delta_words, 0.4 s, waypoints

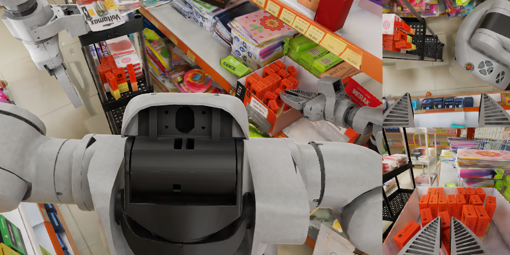R 302 734 726, -50 42 76, 84 0 55, 16. L -317 533 569, 0 99 16, 47 14 -87, 119. Camera 840, -1 78 63, 100 2 0

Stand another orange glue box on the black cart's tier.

R right 12 up 112 near 18 tipaway 10 tipleft 7 close 5 L right 0 tipaway 0
